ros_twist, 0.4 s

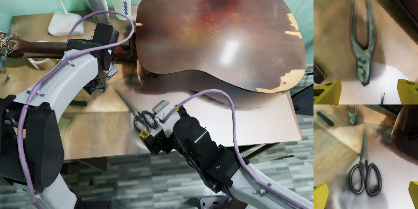R 240 -9 110, 63 54 -55, 65 -76 0, 88. L 406 184 72, 29 27 -92, 73 -68 3, 61. Camera 54 8 716, 37 -2 -93, -3 -100 2

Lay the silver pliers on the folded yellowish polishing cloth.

right_twist: {linear: {x: 0.000, y: -0.003, z: 0.001}, angular: {x: 0.00, y: 0.00, z: 0.00}}
right_gripper: {position: 0.089}
left_twist: {linear: {x: 0.001, y: -0.001, z: -0.002}, angular: {x: 0.00, y: 0.01, z: 0.01}}
left_gripper: {position: 0.060}
